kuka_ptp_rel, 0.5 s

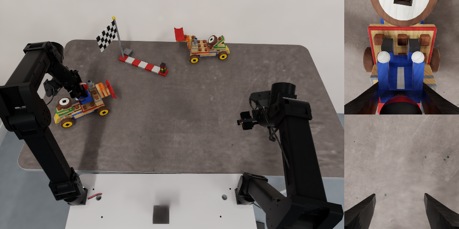R joints -12 59 55 -61 -8 -19, 233 -333 174, 42 5 -91, 14 -99 1, 56. L joints 10 112 98 -69 15 -109, 401 331 129, 13 -24 -96, 88 48 0, 44. Camera -142 -32 836, 52 -1 -86, 0 -100 1

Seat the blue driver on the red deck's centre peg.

R: GRIP(56.1)
L: PTP_REL {A1 -0.33, A2 0.16, A3 -0.08, A4 0.35, A5 -0.08, A6 -0.33}
L: GRIP(0.0)
